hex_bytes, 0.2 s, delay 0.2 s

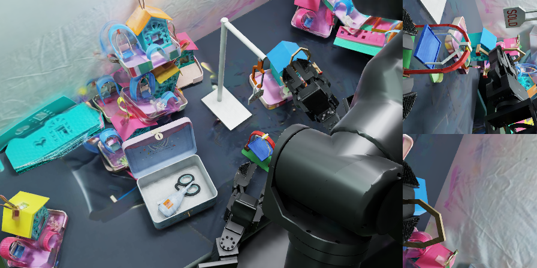R 239 944 692, -33 21 92, 78 -50 39, 6. L 151 1017 430, 41 24 88, 91 0 -42, 35. Camera 1084, 0 89 46, 100 0 0

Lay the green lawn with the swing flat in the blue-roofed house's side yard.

81280B8417FD80880FFFF800800800800800800913
